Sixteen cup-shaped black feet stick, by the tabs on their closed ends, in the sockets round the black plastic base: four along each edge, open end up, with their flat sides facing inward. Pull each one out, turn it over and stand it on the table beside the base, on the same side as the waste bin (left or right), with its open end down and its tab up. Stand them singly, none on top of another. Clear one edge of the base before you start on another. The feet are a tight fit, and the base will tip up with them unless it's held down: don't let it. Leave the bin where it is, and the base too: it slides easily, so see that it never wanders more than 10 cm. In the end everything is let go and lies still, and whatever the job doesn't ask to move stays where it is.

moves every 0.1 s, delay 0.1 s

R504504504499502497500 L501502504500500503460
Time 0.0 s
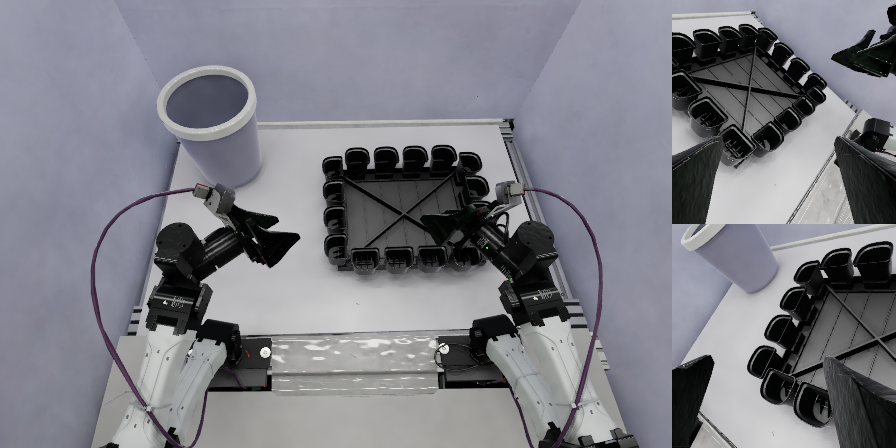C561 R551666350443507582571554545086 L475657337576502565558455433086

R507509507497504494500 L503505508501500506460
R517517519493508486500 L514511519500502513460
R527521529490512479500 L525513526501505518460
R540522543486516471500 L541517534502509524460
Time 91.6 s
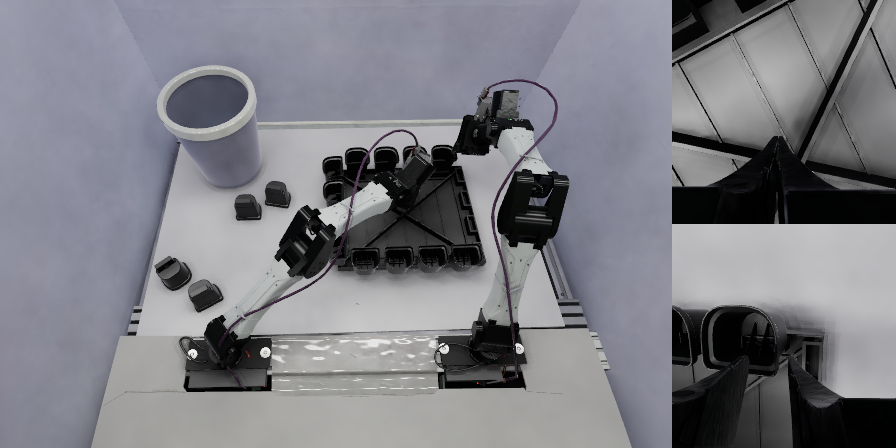C561 R588712433476574562596528504030 L548728399527574562592501460000

R498521506 L500523503499501500500
R498526507 L499521501
R497528508 L497523498498501502500
R496531507 L495526495497501503500
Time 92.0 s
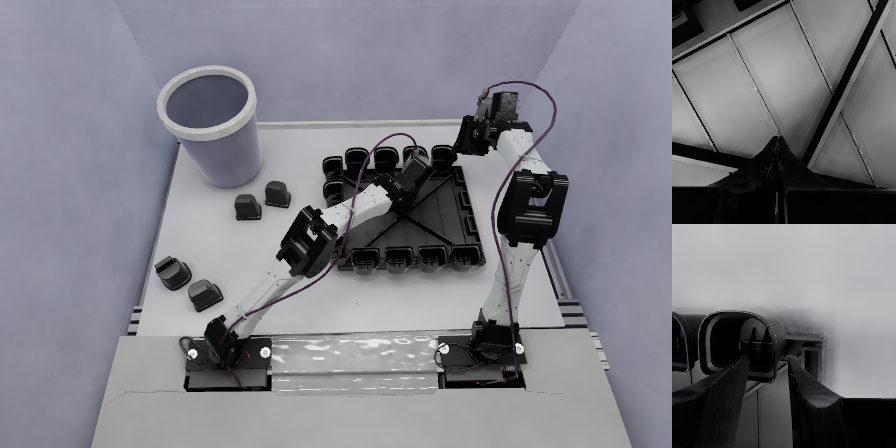C561 R588713434476573564596528504030 L549732400527574562592501460000

R496534505497499500500 L494526494496501504500
R496532503496499500500 L492527493495501504500
R498527503497500500500 L491529491494501505500
R498523502497500500500 L489532489493502506500
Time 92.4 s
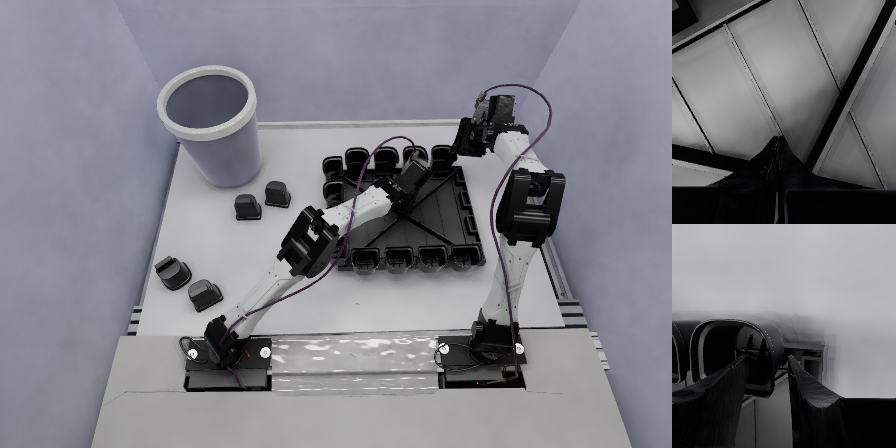C561 R588716436476573564596528504030 L548734400526575562592501460000

R498521502 L487538487492502507500
R497521501497500499500 L484544484490502509500
R497521500496500499500 L465577466481502518500
R498521500496500499500 L446609448472503527500
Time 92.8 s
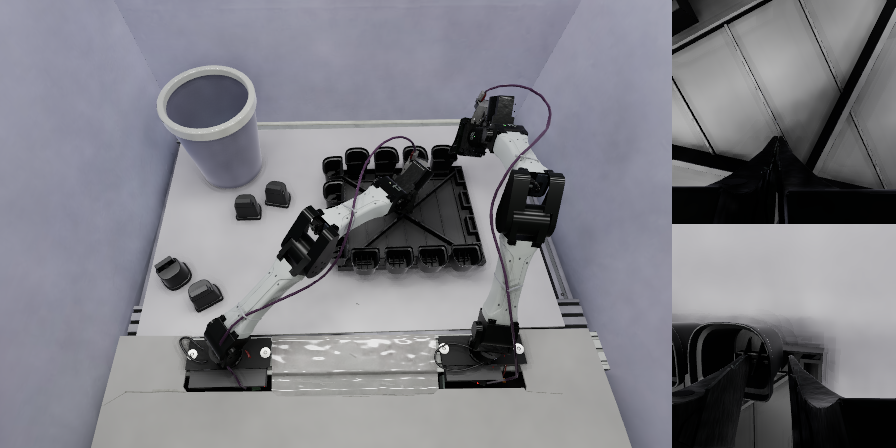C561 R588716436476572565596528505030 L548734400526574562592501460000

R498519499496500500500 L428631431464503534500
R500513500 L411651414456503541500
R501504500 L412649414456503541500
R502498501 L413646415457503540500
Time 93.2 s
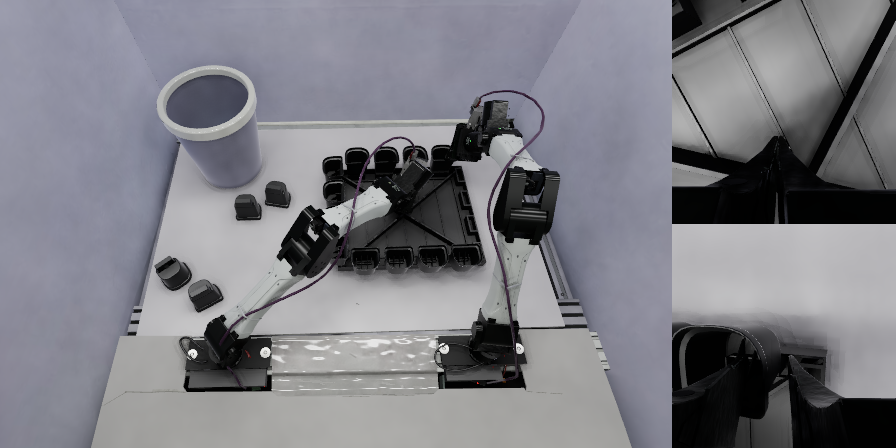C561 R587722436475575562596528504030 L548735401525574562592502461000

R501496501 L414641416458503539500
R501496501 L414641416458503539500
R501496501 L414641416458503539500
R501496501 L414641416458503539500
R501496501 L414641416458503539500
R501496501 L414641416458503539500
R501496501 L414641416458503539500
R501496501 L414641416458503539500
R501496501 L414641416458503539500
R501496501 L414641416458503539500
R500497501 L414641416458503539500
R500497501 L414641416458503539500
R500498500 L414641416458503539500
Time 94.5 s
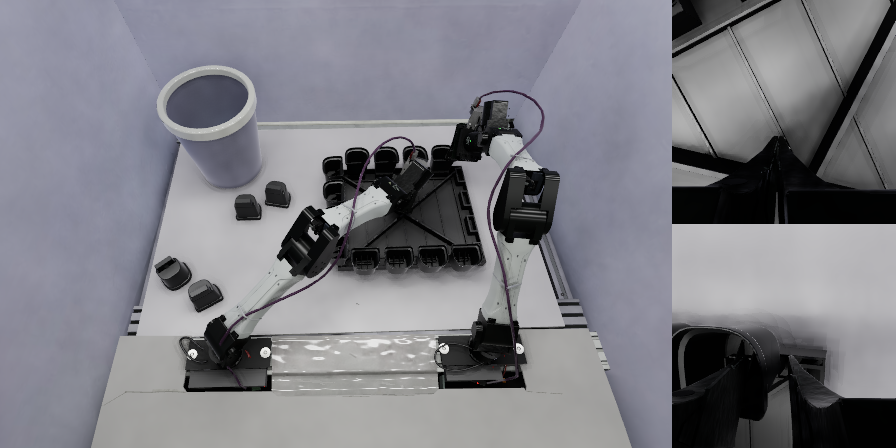C561 R587722436476575562596528504030 L548735401525574562592502461000

R500498500 L414641416458503539500
L414641416458503539500
L414641416458503539500
L414641416458503539500
R500499500500500500481 L414641416458503539500
R500499500500500500481 L414641416458503539500
R500499500500500500483 L414641416458503539500
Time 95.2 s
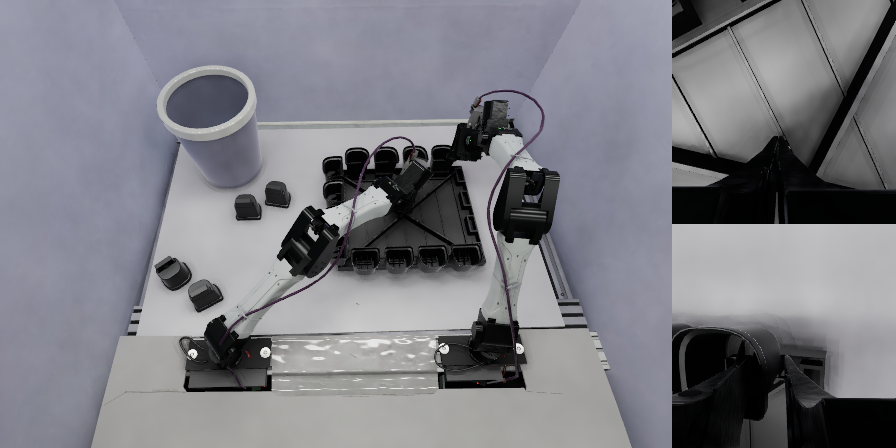C561 R587722436476574562596528504018 L548735401525574562592502461000

R500499499500500500495 L414641416458503539500
R500499499500500500490 L414641416458503539500
R500500499500500500493 L414641416458503539500
R500500499500500500494 L414641416458503539500
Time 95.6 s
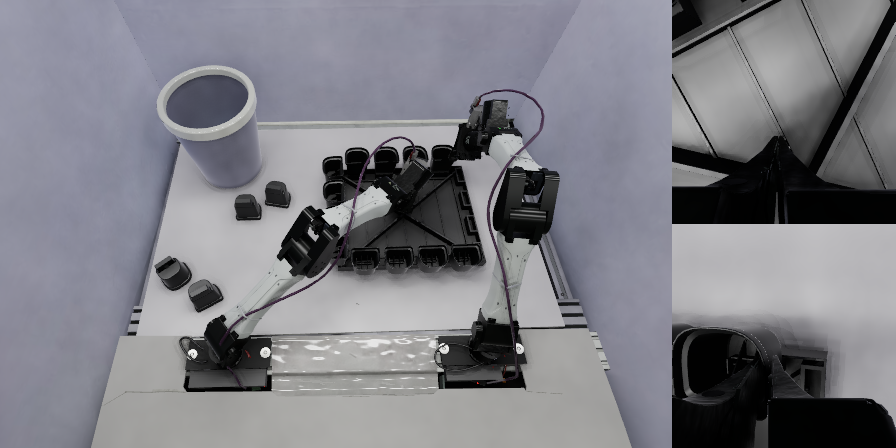C561 R586722436475574562596528504007 L548735401525574562592502461000

R500500499500500500494 L414641416458503539500
R500500499500500500494 L414641416458503539500
L414641416458503539500
L414641416458503539500
R498487505504499501494 L414641416458503539500
R496474510508499502494 L414641416458503539500
R492446519517498504494 L414641416458503539500
R489418528525496505494 L414641416458503539500
R487400531529496506494 L414641416458503539500
R485382533533495507494 L414641416458503539500
R484372532534495507494 L414641416458503539500
R484363530534494507494 L414641416458503539500
R484365530534494507494 L414641416458503539500
R484369530535494507494 L414641416458503539500
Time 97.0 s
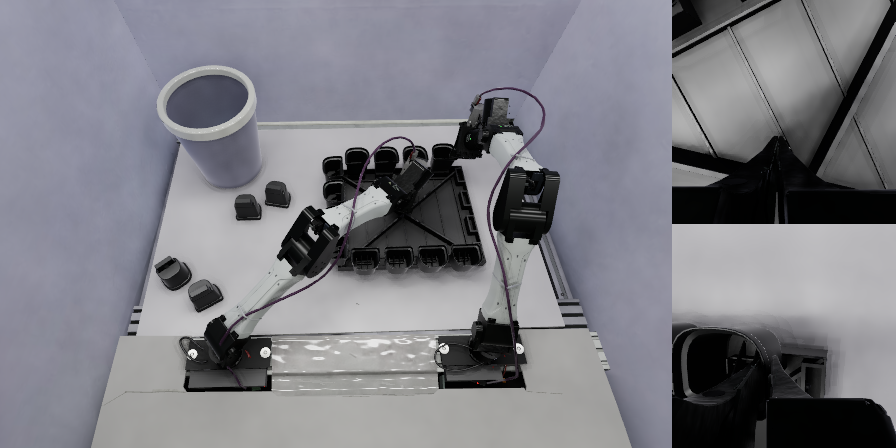C561 R586719436475575562596528504006 L548735401525574562592502461000

R484378530535494506494 L414641416458503539500
R489417519525496503495 L414641416458503539500
R493468509511497503495 L414641416458503539500
R495500506502497503495 L414641416458503539500
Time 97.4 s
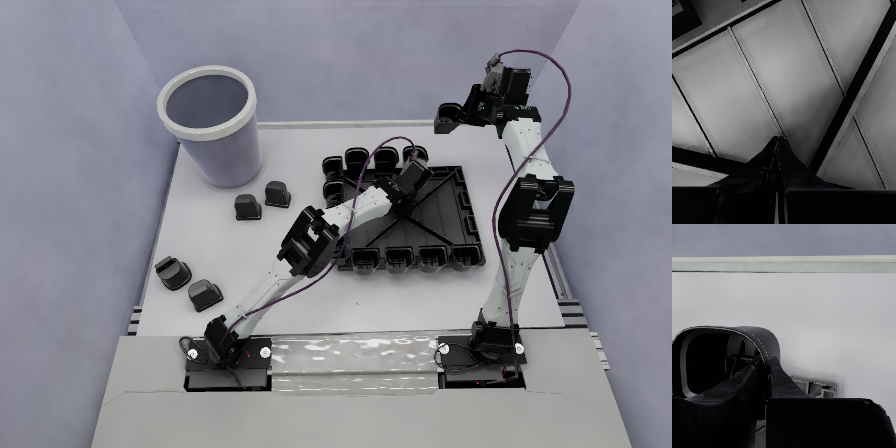C561 R583686444470551580594530516006 L548735401525574562592502461000

R497506504 L414641416458503539500
R498507505 L414641416458503539500
R500505505 L414641416458503539500
R501501504 L414641416458503539500
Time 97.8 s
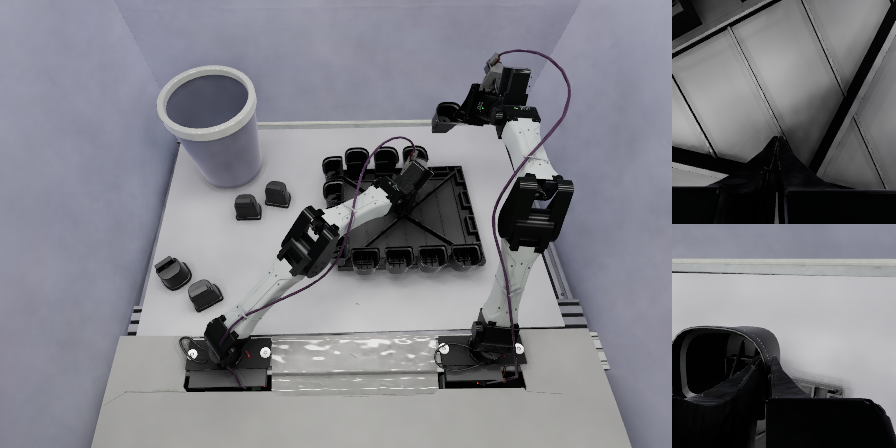C561 R582687444467551580593532518006 L548735401525574562592502461000

R501496502 L414641416458503539500
R501493501 L414641416458503539500
R501494501 L414641416458503539500
R501496500 L414641416458503539500
